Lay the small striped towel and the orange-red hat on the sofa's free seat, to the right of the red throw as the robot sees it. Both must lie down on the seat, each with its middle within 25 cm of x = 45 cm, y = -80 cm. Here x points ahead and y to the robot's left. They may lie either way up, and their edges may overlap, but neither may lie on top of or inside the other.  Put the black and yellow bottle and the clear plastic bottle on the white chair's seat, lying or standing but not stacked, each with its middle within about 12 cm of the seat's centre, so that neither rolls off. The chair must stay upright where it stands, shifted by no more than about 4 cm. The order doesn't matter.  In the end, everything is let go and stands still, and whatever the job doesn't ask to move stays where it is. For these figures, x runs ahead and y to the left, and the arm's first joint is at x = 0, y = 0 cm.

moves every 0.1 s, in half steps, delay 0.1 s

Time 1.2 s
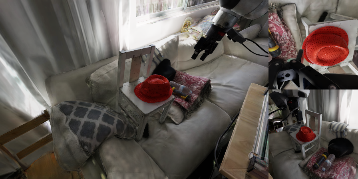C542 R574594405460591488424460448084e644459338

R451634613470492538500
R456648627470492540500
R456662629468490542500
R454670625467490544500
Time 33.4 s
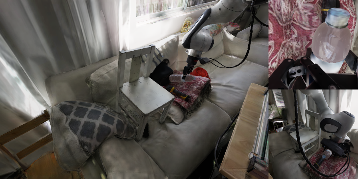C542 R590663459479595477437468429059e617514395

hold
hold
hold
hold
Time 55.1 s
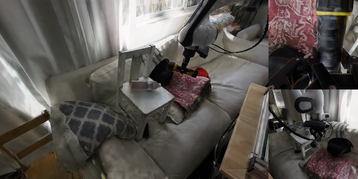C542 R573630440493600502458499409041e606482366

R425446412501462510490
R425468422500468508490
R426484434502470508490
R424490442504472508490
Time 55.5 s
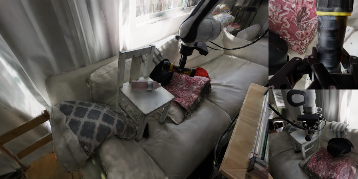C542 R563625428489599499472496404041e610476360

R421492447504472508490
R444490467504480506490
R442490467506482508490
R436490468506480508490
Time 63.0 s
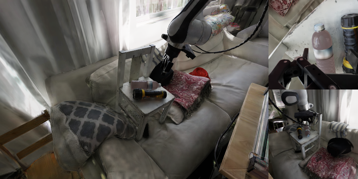C542 R537618420470595503489499401070e611475360

R595454618493546518500
R590452623495548518508
R582450627495550520500
R559452639493552522508
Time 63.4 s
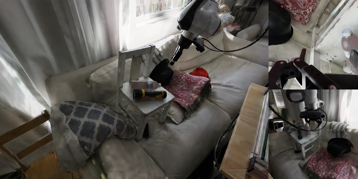C542 R556612442463592511460495408079e621474366

R539456648493554522500
R502466658491558525500
R472480666491562525500
R434498666489562525500
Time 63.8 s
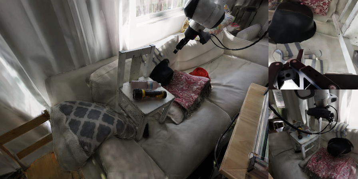C542 R563605461459589520439490421084e624475370

R408512666489560525500
R386522661491558523500
R371526658493556520500
R373528646495550518500
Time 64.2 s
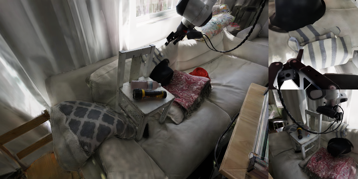C542 R553604482456585529421478443084e618485378

R380526640499546514500
R405522616501536510500
R428518597500528506500
R454512567500516504500
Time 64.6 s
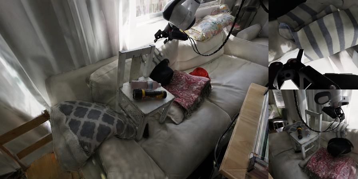C542 R536607499456582538412470464084e606501383

R473508546500508500500e487550519
R486504529
R493500520
R495500516
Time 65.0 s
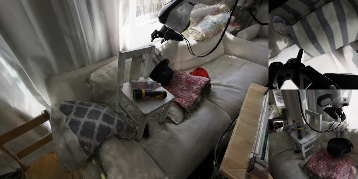C542 R533608503457581540411470467084e603507385

R495500512
R495502510
R495504510
R495504510
R495504510
R495504510
R497502510
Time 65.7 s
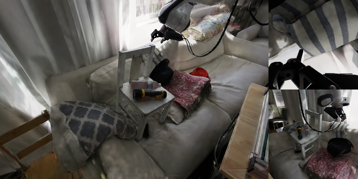C542 R533608504457581540411470467084e603507385

R496502508
R498502506
R496502502
R496502502
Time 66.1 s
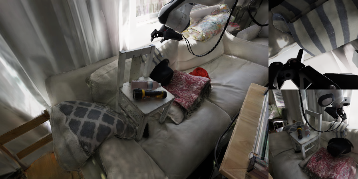C542 R533608505458581540411470467084e603508385

hold
hold
hold
hold
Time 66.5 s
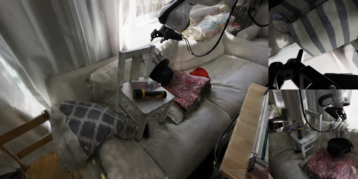C542 R533608505458582540411470467084e603508386

hold
hold
hold
hold
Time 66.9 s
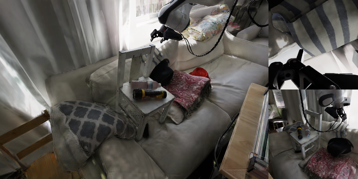C542 R533608505458582539411470467084e603509386

hold
R493516522500502502500
R489534547
R489536549500504500500
R489544549
R487548543
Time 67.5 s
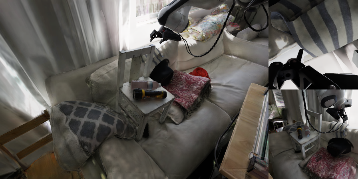C542 R532612510458582539410469469084e603515388

R482548533
R481550525
R483550521
R483548517
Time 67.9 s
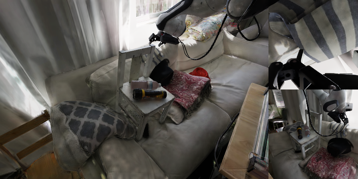C542 R530619512458582539410469469084e602524390

R487532515
R491516513
R495502510
R496494508
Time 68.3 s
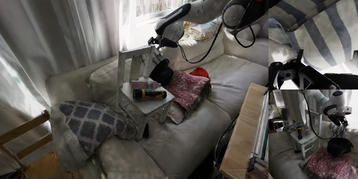C542 R529625513458582539410469469084e602531391

R498494506502500500460
R500496504502500500460
R500498504502500498460
R500498502502500498460
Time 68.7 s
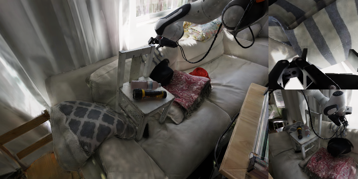C542 R529624514458582540410468469066e602531391

R498498502502500498460
R500498502502500498460
R500498502502500498460
R500498502502500498467
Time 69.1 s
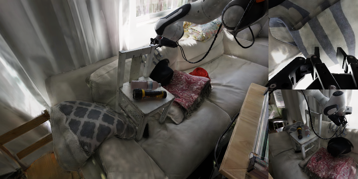C542 R529624514458582540410468469024e602531391

R500498502502500498476
R500500500502500498479
R500504498500500498481
R500504498500500498482
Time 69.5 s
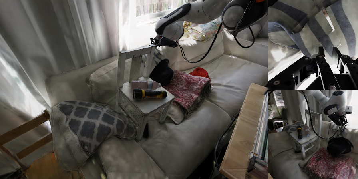C542 R529623515458581540410468469018e602531391

R500504498500500498482
R500504498500500498482
R500506496500500498484
R500506496500500498484
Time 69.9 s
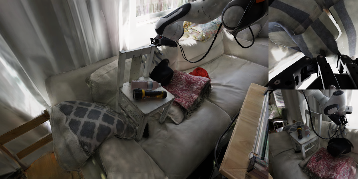C542 R529623515458581540410469469016e602531391

R500506498500500498484
R500506498
R500506498
R500506498
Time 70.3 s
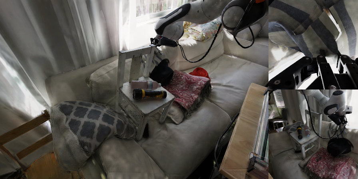C542 R529623515458581540410469469016e602531391

R500506498
R500468498
R500430498
R502394498
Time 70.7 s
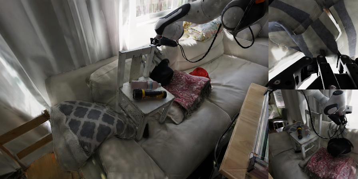C542 R529622515459582540410470469016e601530391

R502362498
R510348495
R515346491
R523352489
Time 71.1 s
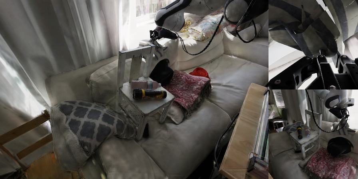C542 R527604518458581541410470468015e602523389

R525358488
R521398485
R517438481
R513470479e515450489
